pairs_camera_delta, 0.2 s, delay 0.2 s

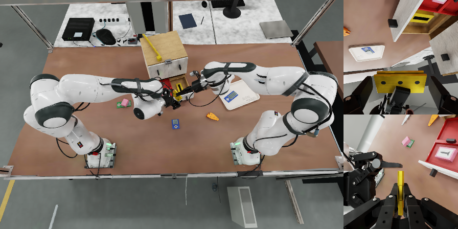R 45 -133 1067, -83 30 48, 43 -22 88, 11. L 35 -124 1076, 57 -35 74, -62 -78 11, 88. Camera 1192, -2 -41 -91

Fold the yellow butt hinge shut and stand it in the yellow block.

R: grip=-11 | L: position x=-45 y=+24 z=-45 rotation rx=+0.1 ry=-0.8 rz=-2.3
